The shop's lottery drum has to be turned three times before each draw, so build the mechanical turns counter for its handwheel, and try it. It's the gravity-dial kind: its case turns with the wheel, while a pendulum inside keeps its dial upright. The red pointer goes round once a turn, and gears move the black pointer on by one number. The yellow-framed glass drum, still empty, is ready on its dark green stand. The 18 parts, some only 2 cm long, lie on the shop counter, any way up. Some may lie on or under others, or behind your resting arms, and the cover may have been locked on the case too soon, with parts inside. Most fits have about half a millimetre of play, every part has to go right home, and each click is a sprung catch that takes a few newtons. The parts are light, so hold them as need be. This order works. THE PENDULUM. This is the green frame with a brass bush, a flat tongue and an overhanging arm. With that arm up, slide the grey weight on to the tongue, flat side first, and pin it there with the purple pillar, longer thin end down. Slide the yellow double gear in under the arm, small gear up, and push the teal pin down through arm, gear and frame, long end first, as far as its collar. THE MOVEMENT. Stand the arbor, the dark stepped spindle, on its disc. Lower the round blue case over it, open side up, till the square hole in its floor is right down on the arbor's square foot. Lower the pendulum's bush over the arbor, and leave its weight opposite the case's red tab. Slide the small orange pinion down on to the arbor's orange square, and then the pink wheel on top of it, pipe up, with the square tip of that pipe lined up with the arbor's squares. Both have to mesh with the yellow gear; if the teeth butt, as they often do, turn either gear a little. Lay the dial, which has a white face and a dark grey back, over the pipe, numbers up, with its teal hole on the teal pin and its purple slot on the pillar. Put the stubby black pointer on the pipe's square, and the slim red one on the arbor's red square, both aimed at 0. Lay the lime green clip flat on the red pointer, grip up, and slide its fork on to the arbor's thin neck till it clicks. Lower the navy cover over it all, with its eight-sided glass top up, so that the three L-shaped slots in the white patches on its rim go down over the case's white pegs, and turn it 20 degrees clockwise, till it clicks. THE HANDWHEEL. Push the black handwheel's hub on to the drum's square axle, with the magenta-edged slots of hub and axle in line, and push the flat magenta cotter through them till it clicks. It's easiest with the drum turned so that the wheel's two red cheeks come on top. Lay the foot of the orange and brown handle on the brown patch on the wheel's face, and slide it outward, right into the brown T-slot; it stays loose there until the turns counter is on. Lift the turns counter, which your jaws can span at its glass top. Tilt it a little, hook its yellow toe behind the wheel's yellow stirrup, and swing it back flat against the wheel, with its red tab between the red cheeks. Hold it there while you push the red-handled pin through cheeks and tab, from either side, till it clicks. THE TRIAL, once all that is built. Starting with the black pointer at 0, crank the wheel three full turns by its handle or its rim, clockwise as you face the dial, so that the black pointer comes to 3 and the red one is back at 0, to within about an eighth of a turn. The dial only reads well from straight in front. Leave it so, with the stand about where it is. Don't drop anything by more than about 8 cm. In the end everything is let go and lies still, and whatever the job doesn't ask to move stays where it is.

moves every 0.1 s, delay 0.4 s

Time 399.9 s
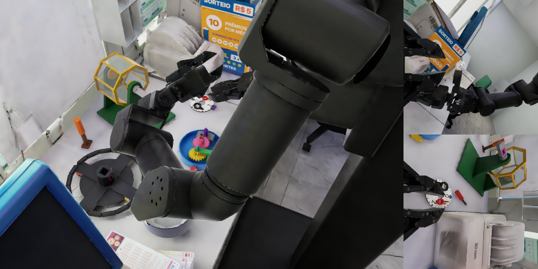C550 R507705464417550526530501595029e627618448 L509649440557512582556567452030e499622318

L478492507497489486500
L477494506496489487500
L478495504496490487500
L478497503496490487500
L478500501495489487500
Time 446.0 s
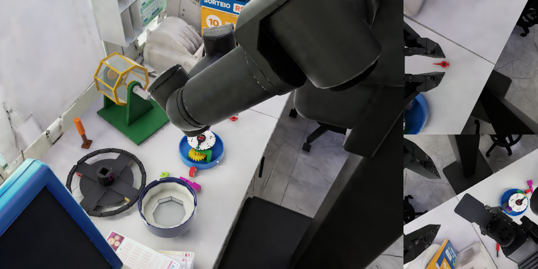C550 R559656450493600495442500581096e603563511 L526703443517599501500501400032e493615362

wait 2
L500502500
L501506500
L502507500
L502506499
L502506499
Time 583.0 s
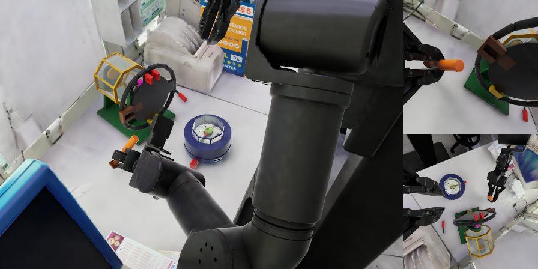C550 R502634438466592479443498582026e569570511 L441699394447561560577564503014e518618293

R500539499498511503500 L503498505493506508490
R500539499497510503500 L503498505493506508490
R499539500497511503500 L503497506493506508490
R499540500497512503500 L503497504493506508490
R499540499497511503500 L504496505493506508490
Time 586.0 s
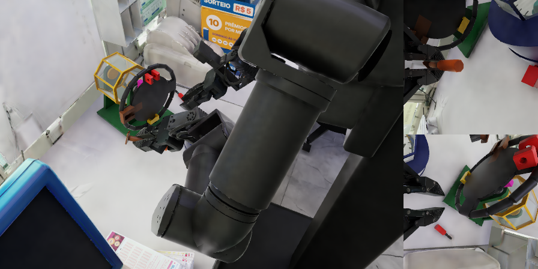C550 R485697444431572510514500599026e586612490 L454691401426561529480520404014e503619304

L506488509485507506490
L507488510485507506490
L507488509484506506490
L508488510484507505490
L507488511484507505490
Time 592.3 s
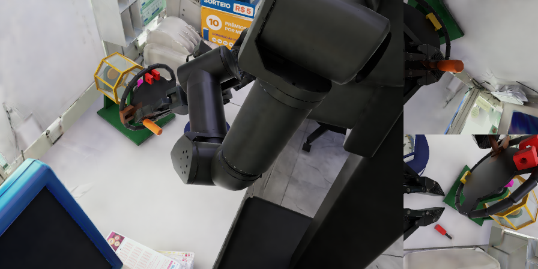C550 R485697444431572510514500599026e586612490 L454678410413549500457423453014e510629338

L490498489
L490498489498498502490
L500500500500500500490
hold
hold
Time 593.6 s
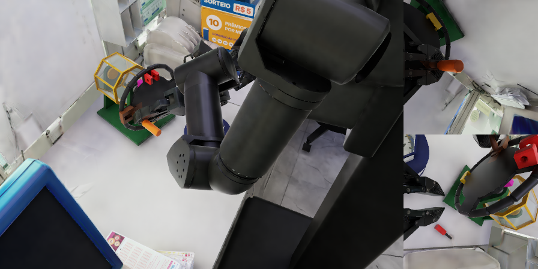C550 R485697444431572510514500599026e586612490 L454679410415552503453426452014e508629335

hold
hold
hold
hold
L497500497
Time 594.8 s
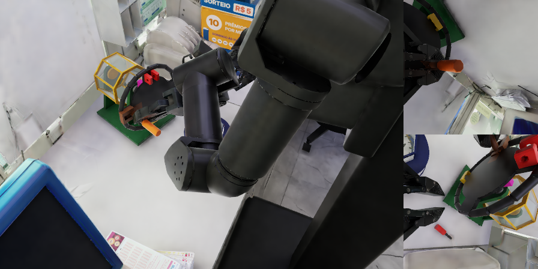C550 R485697444431572510514500599026e586612490 L454679410416553505451428451014e507629334

hold
hold
hold
L498500497
L496500495
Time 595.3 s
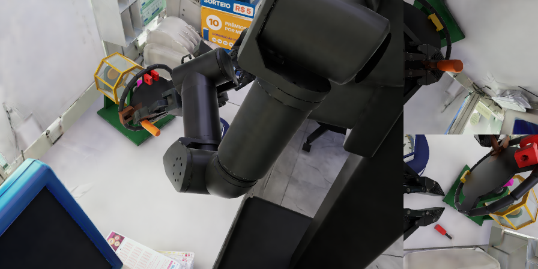C550 R485697444431572510514500599026e586612490 L454678409416554506451428451014e507628333

L494499494
L493499492
L492499490
L490499488
L491499489
L491499490
L492499490
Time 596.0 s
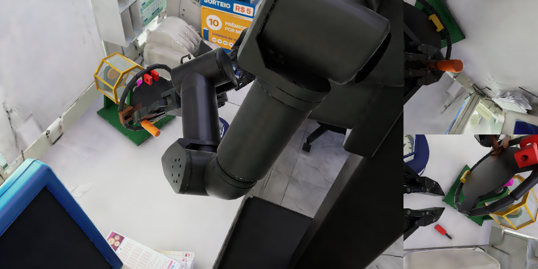C550 R485697444431572510514500599026e586612490 L454678409416554507450429451014e506628332

L492499490
L492499490
L492499490
L492499490
L492499490
L490499489
L488499487
L487498485
L486498484498498502490
L486498484498498502490
L485498483498498503490
L486498484498498503490
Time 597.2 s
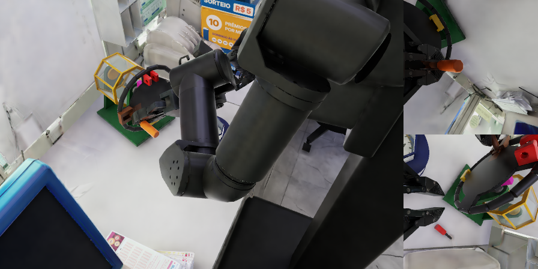C550 R485697444431572510514500599026e586612490 L453678409417555508448430450014e506628330

L487498486498498503490
L488498488497498503490
L489497488497498503490
L489498488498498503490
L490498488498497503490
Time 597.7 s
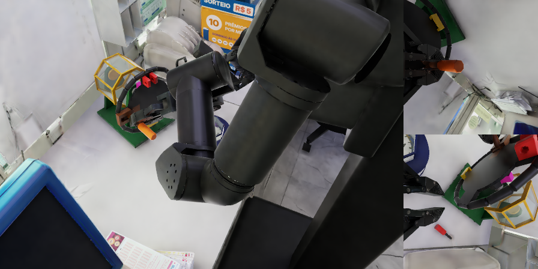C550 R485697444431572510514500599026e586612490 L452679407418556509448431450014e504627328

L490498488498498503490
L490498489498498503490
L490498489498498503490
L489498488498498503490
L488497486498498503490
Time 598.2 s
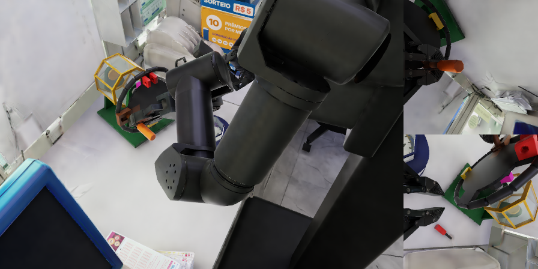C550 R485697444431572510514500599026e586612490 L451679407418556509448431450014e504627328

L487497485497498503490
L486497484497498503490
L486497485498498503490
L487498485498497503490
L488497487498497503490
L490498489498498503490
L492499491498499502490
L492499491498499502490
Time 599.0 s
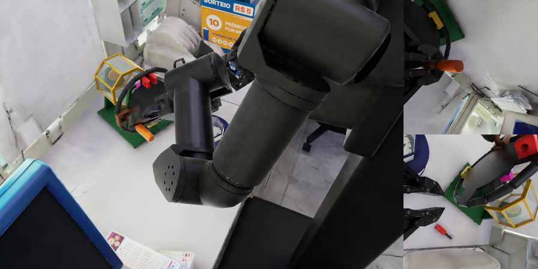C550 R485697444431572510514500599026e586612490 L450678405418556509448431450014e504626327

L492498491498498502490
L493498491498498502490
L494499493499499502490
L496500495499499501490
L497500497500500500490
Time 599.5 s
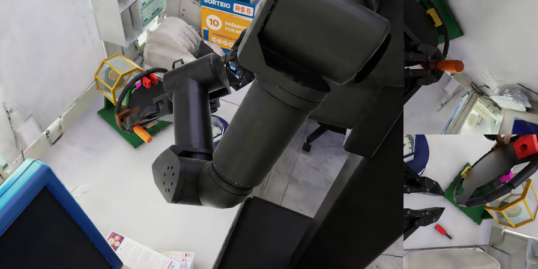C550 R485697444431572510514500599026e586612490 L449678404417555508448430450014e503626326

L499500499
L499500498
L499500498
L499500498
L499500498
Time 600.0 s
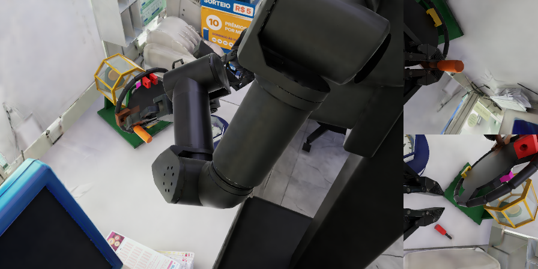C550 R485697444431572510514500599026e586612490 L449678404417555508448430450014e503626326

L499500498
L499500498
L499500498
L499500498
L499500498500500500520
L499500499500500500520
L499500499500500500516
L502502502500500499506
L514494500
L525486499
L533484500
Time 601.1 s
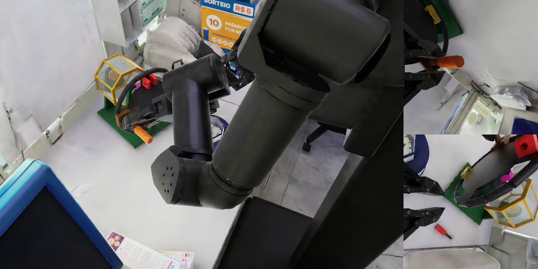C550 R485697444431572510514500599026e586612490 L448678404417555508449430450027e503626326

L534483499
L523492500
L524496502502501496540
L529494501503501495540
R501501504499507499500 L537503505506502489540
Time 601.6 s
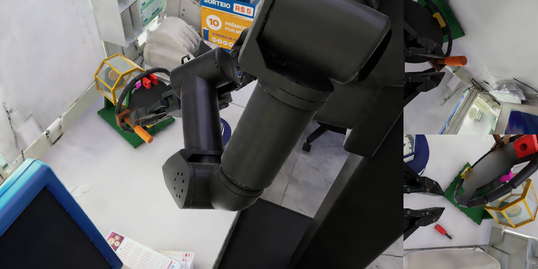C550 R485697444431572510514500599026e586612490 L457671402416554507450429451032e509628326

R502502509499514497500 L538513506508503484540
R500501503499510498500 L523510503505502489532
R499501503498510499500 L521510502504502490520
R501503509498514498500 L530514505507503486508
R500502504498509499500 L522510503505502490500
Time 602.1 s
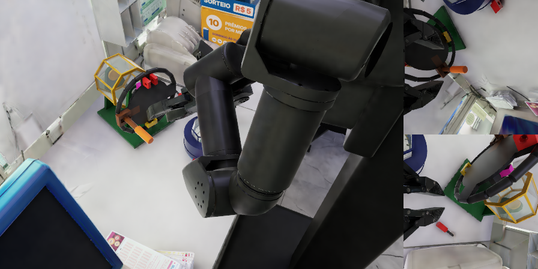C550 R485697445432572513519500598026e586612490 L469669403421560511444435449071e517631325

R500501504498510498500 L522509501504502490500
R501502508498515497500 L532513505507503486500e495495483
R498500503498509499500 L522509502505502490500e493495486
R500501504498509498500 L521510502504503491500
R501502509498515497500 L530512507507503486500
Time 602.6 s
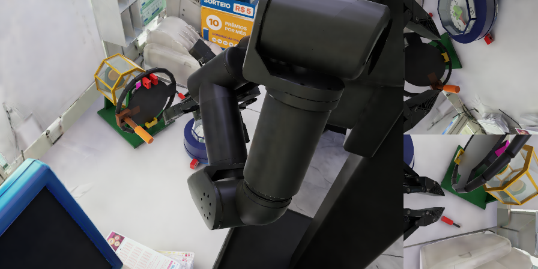C550 R486698449440576526540501591026e585616485 L482675405437574521429456445103e519630319

R499501504498510499500e501509486 L523509502505502490500
R500502504498509499500e501509486 L523509501505502490500
R502503507498513497500 L530512504506503487500
R500501504499510498500 L522510501504502490500
R499501504499509499500 L514513503503501493500
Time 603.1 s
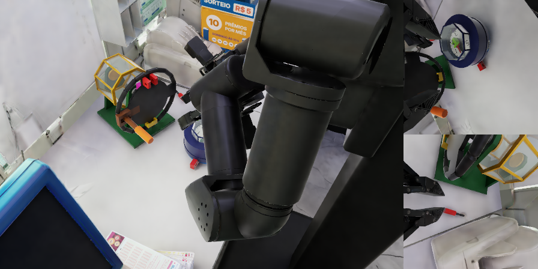C550 R486699454450579536559501580026e583620480 L495681408454583532420478444103e518628313

R500503506498510499500 L511516507503501494500
R499503504498509499500 L511517506502502495500
R500502503499506499500 L509513505501501496500
R499504503499505499500 L506506502
R498506505499504499500e500505489 L504501502
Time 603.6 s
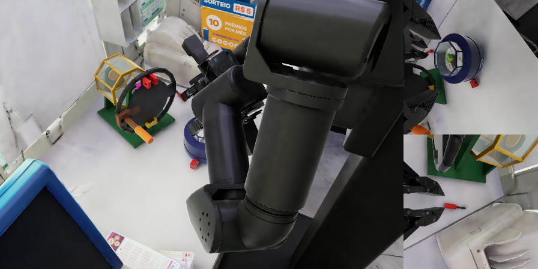C550 R487700457459581542572500570026e583623475 L503685410467586540417494445103e519627308

R497506504500503499500e501505489 L504500502
R499506503499503499500 L504500502
R499506503499503499500 L504500502
R498505504500503500500 L504500502
R497504502499503500500 L503500501
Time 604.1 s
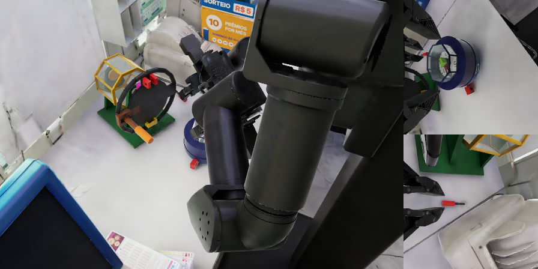C550 R487702459465582545579500561026e582625471 L505690411471586541416499445103e519627308

R497501501
R497499500
R497499499
R498499499
R498499499
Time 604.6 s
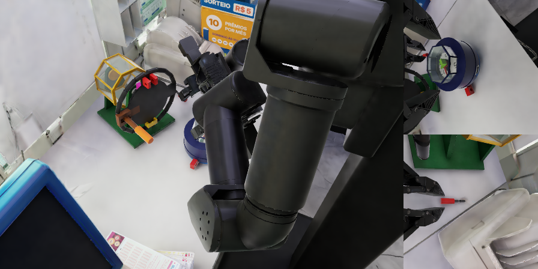C550 R487705461469583546582499557026e581626469 L506690412472586542416499445103e519627308

R498499500
R498499500
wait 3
R499503501
R498505502
R498506504
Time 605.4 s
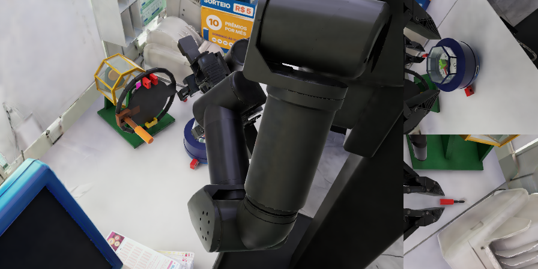C550 R486705462469583546582500557026e580626469 L506690412472587542416500446103e519627308

R499504503
R499504503
R498506503
R498506504501499500500
R499504503
R499505503e502502495
